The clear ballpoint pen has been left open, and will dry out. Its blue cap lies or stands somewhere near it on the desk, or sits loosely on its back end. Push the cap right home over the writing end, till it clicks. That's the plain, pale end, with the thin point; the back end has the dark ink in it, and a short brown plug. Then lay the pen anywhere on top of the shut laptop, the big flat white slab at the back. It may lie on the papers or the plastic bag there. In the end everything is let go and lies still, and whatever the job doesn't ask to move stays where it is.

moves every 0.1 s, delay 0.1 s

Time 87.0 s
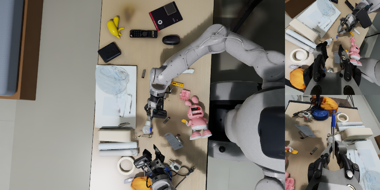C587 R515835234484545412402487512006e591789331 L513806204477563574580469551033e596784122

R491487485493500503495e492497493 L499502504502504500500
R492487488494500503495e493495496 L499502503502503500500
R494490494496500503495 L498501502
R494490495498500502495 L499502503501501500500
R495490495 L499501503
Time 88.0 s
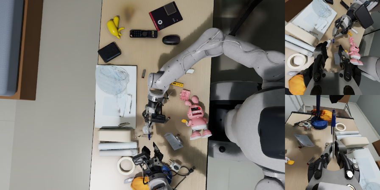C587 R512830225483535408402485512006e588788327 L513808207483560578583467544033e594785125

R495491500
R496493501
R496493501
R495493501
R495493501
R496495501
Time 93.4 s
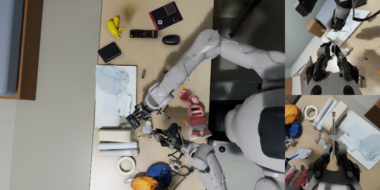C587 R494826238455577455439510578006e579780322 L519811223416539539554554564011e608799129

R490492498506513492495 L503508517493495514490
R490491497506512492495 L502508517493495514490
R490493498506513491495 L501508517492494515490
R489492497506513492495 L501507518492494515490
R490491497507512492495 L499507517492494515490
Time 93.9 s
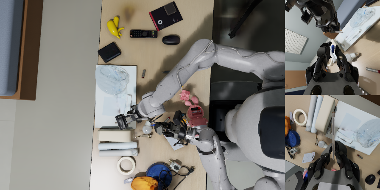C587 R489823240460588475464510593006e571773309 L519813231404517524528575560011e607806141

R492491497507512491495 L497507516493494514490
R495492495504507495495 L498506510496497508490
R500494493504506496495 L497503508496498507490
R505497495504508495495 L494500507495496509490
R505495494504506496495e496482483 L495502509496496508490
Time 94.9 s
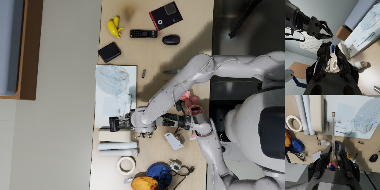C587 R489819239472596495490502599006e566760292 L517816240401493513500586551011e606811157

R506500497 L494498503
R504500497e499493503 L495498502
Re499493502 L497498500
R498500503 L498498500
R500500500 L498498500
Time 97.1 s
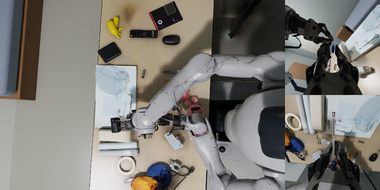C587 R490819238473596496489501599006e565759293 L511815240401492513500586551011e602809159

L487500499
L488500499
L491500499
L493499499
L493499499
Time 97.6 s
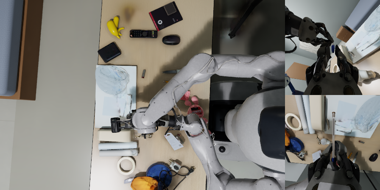C587 R490819238473596496489501599006e565759293 L505815239401492513500586551011e600808159

L493500499
L495500499
L495500499
L494500499
L494500499
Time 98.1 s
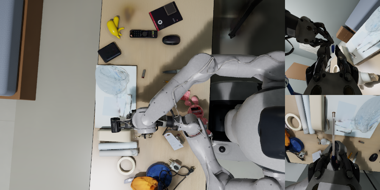C587 R490819239472596496489501599006e565759293 L503816239401492513500586552011e599808160

R502500499 L495500498
R503501498 L497500498
R503501497 L497500497
R503501497 L497500497
R503501497 L497500497
R503501497 L497500497
R503501497 L497500497
R503501497 L497500497
R503501497 L497500497
R503501497 L498500497
R503501497 L498500497
R503501497 L497500497
R503501497 L497500497
R503501497 L498500497
R503501497 L499500497
R503501497 L499500497499499500518
R503501497 L499500497499499500518
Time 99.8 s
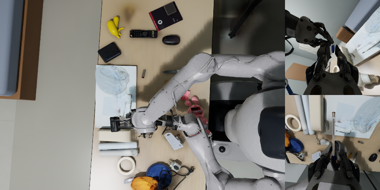C587 R489819239472596496490501599006e565758293 L502815240401492514500586552012e598808160

R503501498 L499500497500499500514
hold
hold
hold
hold
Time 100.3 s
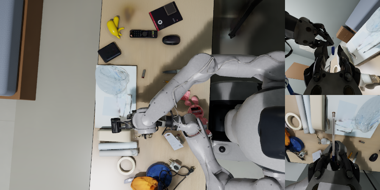C587 R491819238473596496489501599006e565759293 L502815239401492513500586551027e599808160

L514500496
L529500492
L525502496
R494504505502497502495e499493502 L524500493
R489509509504492503495e499494503 L529495487
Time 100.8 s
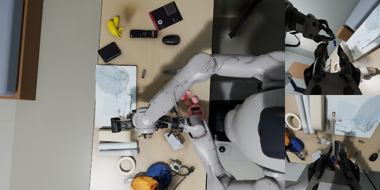C587 R490819238473596495488501599006e565759293 L510814236401492512499586552027e603809155

R487509515506491504495 L532496486
R488509513505491504495 L531494485
R489511512505490504495 L530493482
R490513512505491503495 L528493482
R491514511505491503495 L527491481
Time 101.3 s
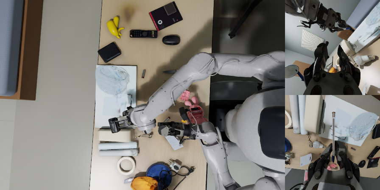C587 R484824244466594498471491595006e565758294 L524810227401492512499586551027e610808144

R491515510505490504495 L527489480
R492515510504491503495 L526490480
R491519511505489503495 L515496489
R489522512507486505495 L505500498
R491526512508486505495
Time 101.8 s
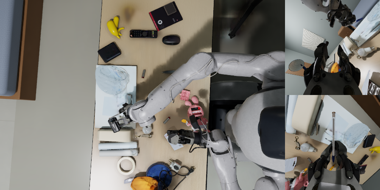C587 R479832248459591499453480586006e566761296 L534806219401492512499586551027e616805135

R492527511507486505495
R493528510507486505495
R494529510507486504495
R496529508507486504495 Le506502500
R496529507508486505495 Le507502500
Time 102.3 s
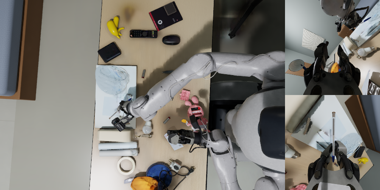C587 R474845253450587498435464567006e567767297 L535806219401492512500586551027e617805135

R498528505507486505495
R499525503506488504495
R500519502505491502495
R500515502503495501495
R500512499
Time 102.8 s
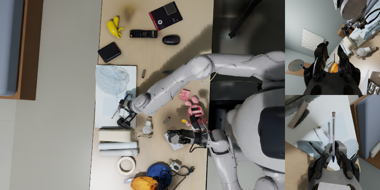C587 R473857255445583497426453548006e568771296 L535806219401492512500586551027e618806135

R501512499
R501509498501499500495
R500507498
R500506498500498500495
R500506499
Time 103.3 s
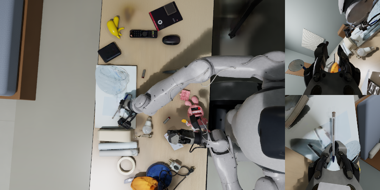C587 R473862255444583496425452546006e569774294 L535806219401492512500586551027e618806135

R500506500
R500506499501499501495
R501504498
R501502498
hold
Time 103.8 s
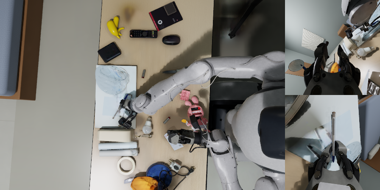C587 R473864255444583496425451545006e570776293 L535806219401492512500586551027e618806135

hold
hold
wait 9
R500500500500500500521
R500500500500500500521
R500500500500500500515
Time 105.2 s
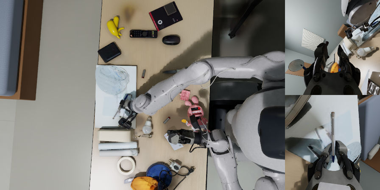C587 R472864255443582496425451544015e570776292 L535806219401492512500586551027e618806135

R502502499
R503502499
R503502499
R502502499
R505494499
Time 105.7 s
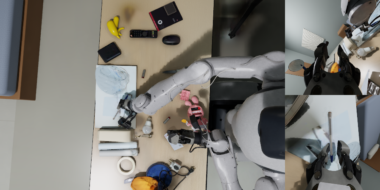C587 R472864255443582496426450544024e569775293 L535806219401492512500586551027e618806135

R507486499
R506472501
R502460504
R501454503
R502454503
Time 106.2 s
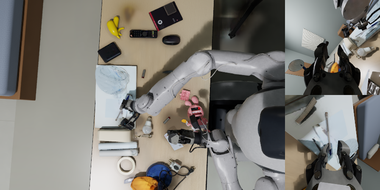C587 R477854254445583496424452544025e568769301 L535806219401492512500586551027e618806135

R499470502
R495486503
R497496503
R497496502
R497496502
R497496502e501503502
R497497502e501504502
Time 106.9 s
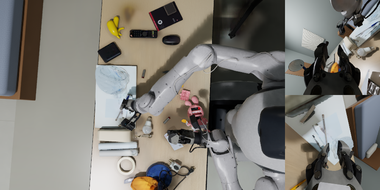C587 R477845254444583496425451544025e568764306 L535806219401492512500586551027e618806135

hold
hold
hold
hold
hold
hold
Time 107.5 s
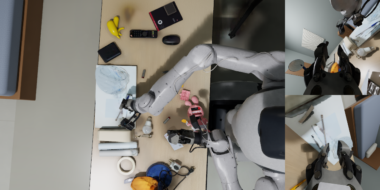C587 R477844255444582496425451544025e568764307 L535806219401492512500586551027e618806135

hold
hold
hold
hold
hold
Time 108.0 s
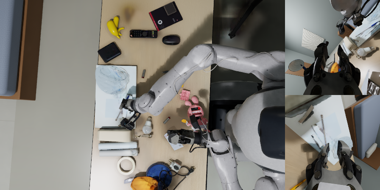C587 R477844255444582496425451544025e568765307 L535806219401492512500586551027e618806135

hold
hold
hold
hold
hold
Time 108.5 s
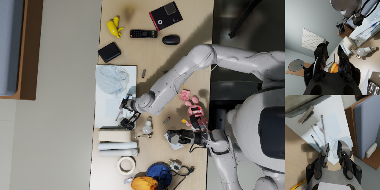C587 R477844255444582496425451544025e568765307 L535806219401492512500586551027e618806135

done
